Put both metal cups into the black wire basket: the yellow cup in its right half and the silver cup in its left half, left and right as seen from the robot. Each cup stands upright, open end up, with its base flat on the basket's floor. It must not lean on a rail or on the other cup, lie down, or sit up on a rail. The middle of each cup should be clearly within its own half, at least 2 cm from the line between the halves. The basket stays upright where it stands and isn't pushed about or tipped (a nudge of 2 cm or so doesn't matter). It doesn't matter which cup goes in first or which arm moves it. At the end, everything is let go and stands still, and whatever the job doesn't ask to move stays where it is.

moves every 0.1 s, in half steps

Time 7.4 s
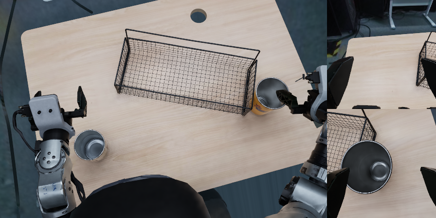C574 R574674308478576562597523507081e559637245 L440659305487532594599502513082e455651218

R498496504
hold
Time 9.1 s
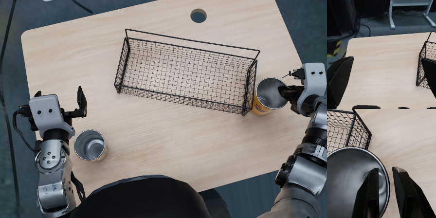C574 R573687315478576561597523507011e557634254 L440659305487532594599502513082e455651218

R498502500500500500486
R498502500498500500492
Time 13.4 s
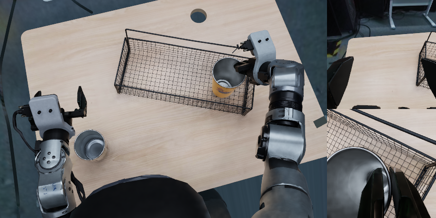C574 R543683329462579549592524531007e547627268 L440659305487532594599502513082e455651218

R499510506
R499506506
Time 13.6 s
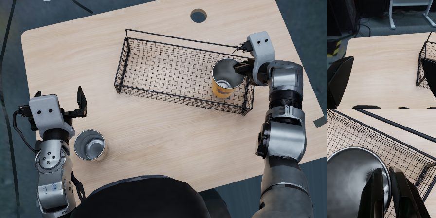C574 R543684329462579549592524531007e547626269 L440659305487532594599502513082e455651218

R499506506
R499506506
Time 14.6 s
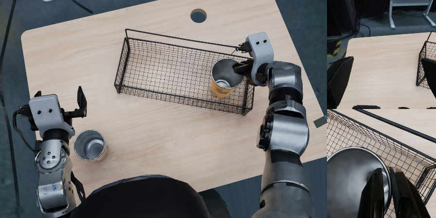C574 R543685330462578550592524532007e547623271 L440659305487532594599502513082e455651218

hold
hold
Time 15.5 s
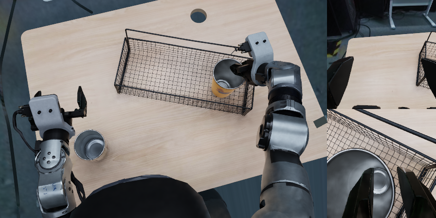C574 R543685330464579550592522532025e546623271 L440659305487532594599502513082e455651218

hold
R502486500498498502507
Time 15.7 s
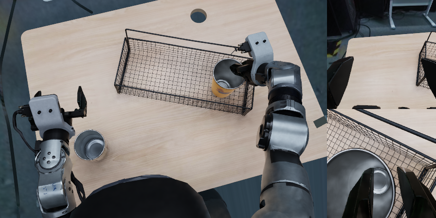C574 R543685330463579550592523532026e547623271 L440659305487532594599502513082e455651218

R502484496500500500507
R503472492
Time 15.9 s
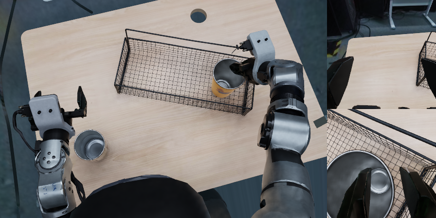C574 R544684330462579548591524532031e547623271 L440659305487532594599502513082e455651218

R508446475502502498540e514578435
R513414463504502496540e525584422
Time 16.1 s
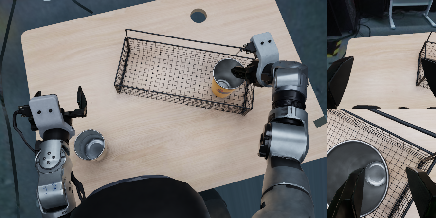C574 R546682326464581546592523532055e548628267 L440659305487532594599502513082e455651218

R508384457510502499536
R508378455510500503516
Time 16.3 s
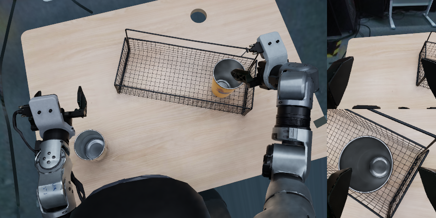C574 R547673322464580548592522532078e552633260 L440659305487532594599502513082e455651218

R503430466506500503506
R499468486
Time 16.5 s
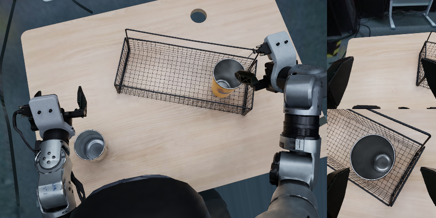C574 R547667319464579549592522533081e554634258 L440659305487532594599502513082e455651218

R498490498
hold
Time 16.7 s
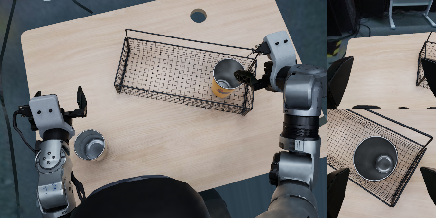C574 R547666319463579550592522533081e554634258 L440659305487532594599502513082e455651218

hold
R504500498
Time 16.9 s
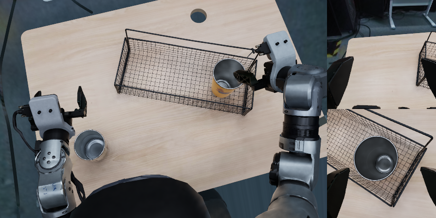C574 R547666319463579549592522533081e554634257 L440659305487532594599502513082e455651218

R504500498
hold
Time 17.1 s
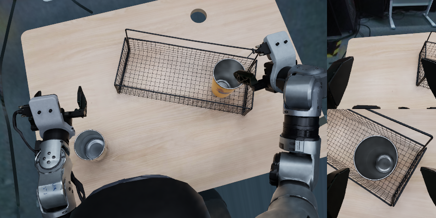C574 R547666319463579549592522533081e554634257 L440659305487532594599502513082e455651218

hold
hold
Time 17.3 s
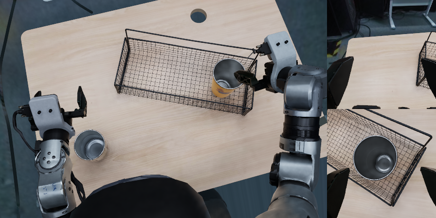C574 R547666319463579550592522533081e554634257 L440659305487532594599502513082e455651218

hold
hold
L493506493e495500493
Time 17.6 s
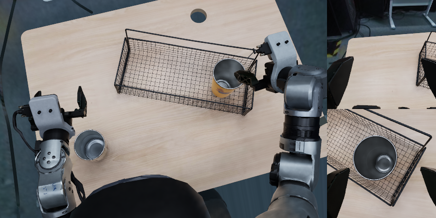C574 R547666319463579550592522533081e554634257 L440659304487533594599502513082e455651218

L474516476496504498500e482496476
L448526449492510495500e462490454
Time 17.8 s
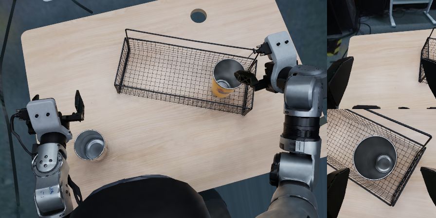C574 R547666319463579550592522533081e554634257 L437662302489535593599503511082e453650215

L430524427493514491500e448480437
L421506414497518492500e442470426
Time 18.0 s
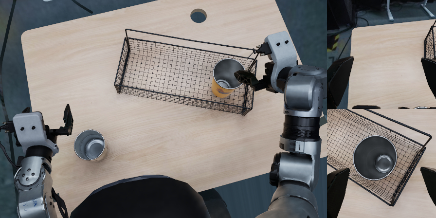C574 R547666319463579550592522533081e554634257 L431665294494539592600501506082e448648209

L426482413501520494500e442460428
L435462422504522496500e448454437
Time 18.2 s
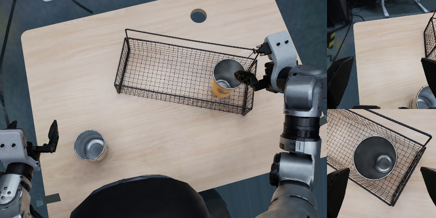C574 R547666319463579550592522533081e554634257 L426665288499540592600500501082e444646204

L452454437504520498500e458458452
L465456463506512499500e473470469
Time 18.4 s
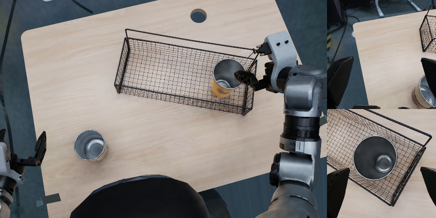C574 R547666319463579550592522533081e554634257 L421661281507540592600500492082e440641198

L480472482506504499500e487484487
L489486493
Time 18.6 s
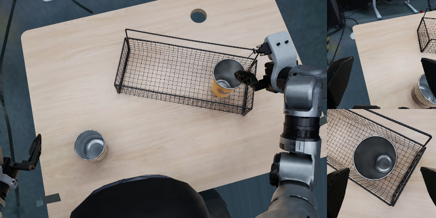C574 R547666319463579550592522533081e554634257 L421659280509538592600499491082e439640197

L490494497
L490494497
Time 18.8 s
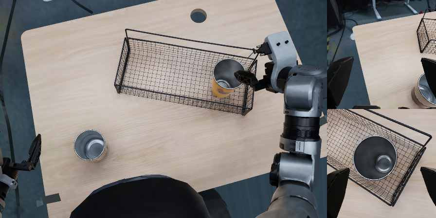C574 R547666319463579550592522533081e554634257 L421659280509538592600499491082e439640197

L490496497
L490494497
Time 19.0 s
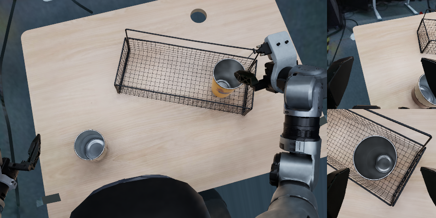C574 R547666319463579550592522533081e554634257 L420659280509537592600499491082e439640197

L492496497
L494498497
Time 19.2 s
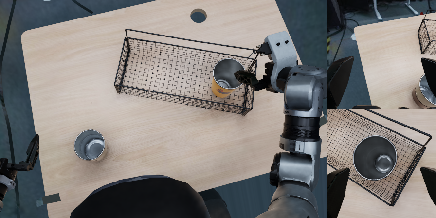C574 R547666319463579550592522533081e554634257 L420658279508537592600499491082e439640197

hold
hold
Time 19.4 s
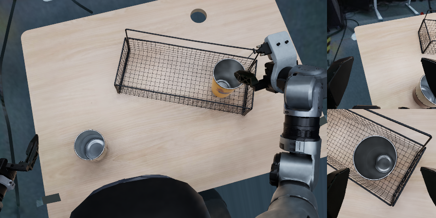C574 R547666319463579550592522533081e554634257 L419658279508537592600499492082e439640197

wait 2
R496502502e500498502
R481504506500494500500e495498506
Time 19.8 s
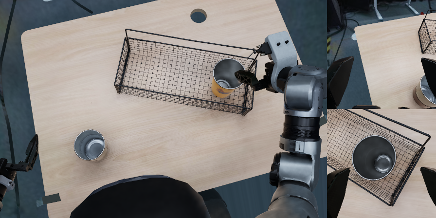C574 R547666319464579550592522532081e554634257 L419658279508537592600499492082e438640197

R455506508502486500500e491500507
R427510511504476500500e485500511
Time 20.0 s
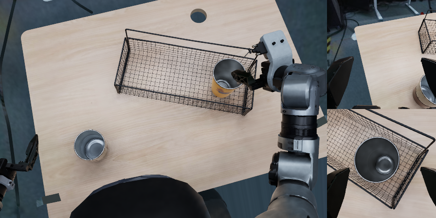C574 R544667320463579549591521536081e553634258 L419658279508537592600499492082e438640197

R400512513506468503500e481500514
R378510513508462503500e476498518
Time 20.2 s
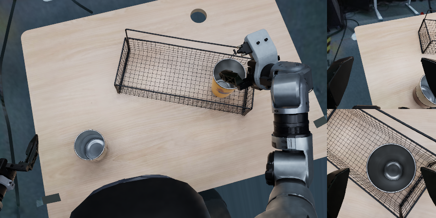C574 R536668321458578547587520545081e552634259 L419658279508537592600499492082e438640197

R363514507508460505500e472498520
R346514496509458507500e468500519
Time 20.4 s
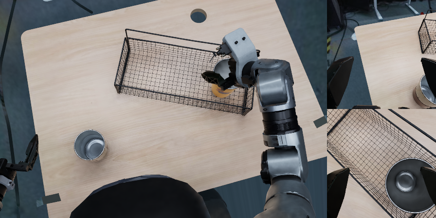C574 R525669322453576544582519555081e549634260 L419658279508537592600499492082e438640197

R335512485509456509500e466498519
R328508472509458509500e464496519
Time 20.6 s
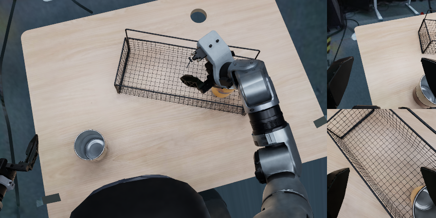C574 R511670321446574540574518565081e547634262 L419658279508537592600499492082e438640197

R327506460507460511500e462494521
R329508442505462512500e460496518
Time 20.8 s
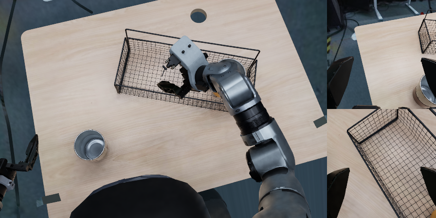C574 R496671317440572535565518574081e543634264 L419658279508537592600499492082e438640197

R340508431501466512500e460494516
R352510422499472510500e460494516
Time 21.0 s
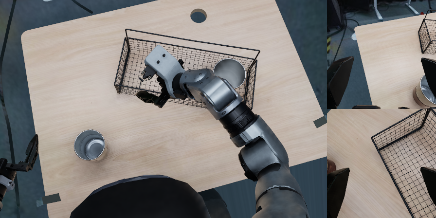C574 R486672313436570531559518579081e541633265 L419658279508537592600499492082e438640197

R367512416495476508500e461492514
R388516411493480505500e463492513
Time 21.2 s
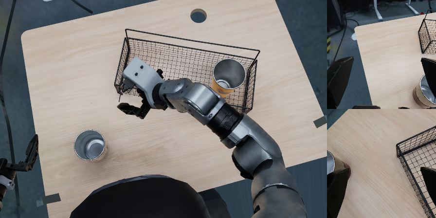C574 R473673305432569525551520584081e537632266 L419658279508537592600499492082e438640197

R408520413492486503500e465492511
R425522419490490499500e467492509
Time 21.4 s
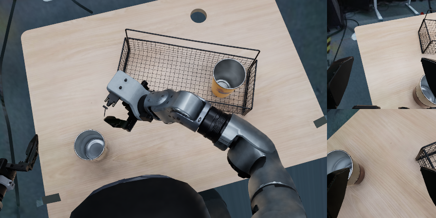C574 R466675298432570521548521585081e534632267 L419658279508537592600499492082e438640197

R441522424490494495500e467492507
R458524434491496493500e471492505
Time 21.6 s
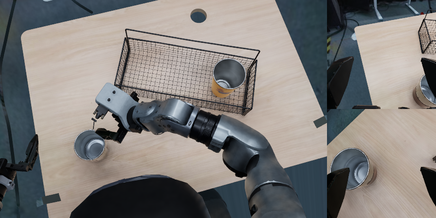C574 R461677292433572518546522586081e532631268 L419658279508537592600499492082e438640197

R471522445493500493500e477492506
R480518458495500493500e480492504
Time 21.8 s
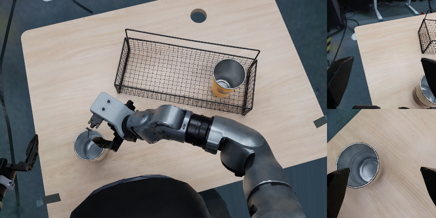C574 R459679287435574517547521586081e530631268 L419658279508537592600499492082e438640197

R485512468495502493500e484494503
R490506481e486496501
